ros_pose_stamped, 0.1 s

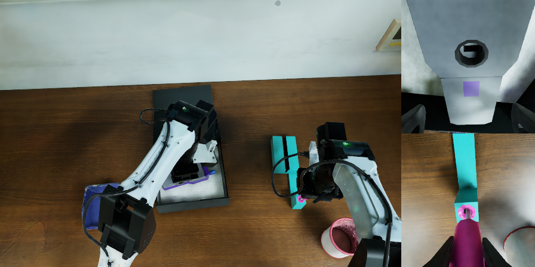R 316 -281 112, 1 4 -100, -15 -99 -4, 22. L 398 62 97, -9 24 -97, -96 -27 2, 67. Camera 60 -7 941, 47 0 -88, -3 -100 -1
right_pose: {position: {x: 0.3157, y: -0.2805, z: 0.1122}, orientation: {x: -0.997, y: 0.077, z: -0.004, w: 0.021}}
right_gripper: {position: 0.0220}
left_pose: {position: {x: 0.3981, y: 0.0617, z: 0.0973}, orientation: {x: -0.791, y: 0.598, z: 0.108, w: 0.071}}
left_gripper: {position: 0.0665}

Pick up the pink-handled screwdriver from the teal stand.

right_pose: {position: {x: 0.3156, y: -0.2805, z: 0.1058}, orientation: {x: -0.997, y: 0.077, z: 0.003, w: 0.020}}
right_gripper: {position: 0.0073}
left_gripper: {position: 0.0657}
